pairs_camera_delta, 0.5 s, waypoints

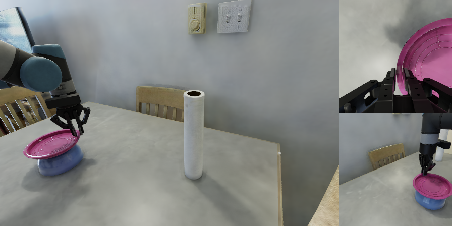R -350 67 631, 6 90 44, -88 26 -40, 13. Camera 425, -6 -90 -43

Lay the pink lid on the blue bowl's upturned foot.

position x=-3 y=-27 z=-14 rotation rx=-0.2 ry=+0.0 rz=+0.2 grip=+72
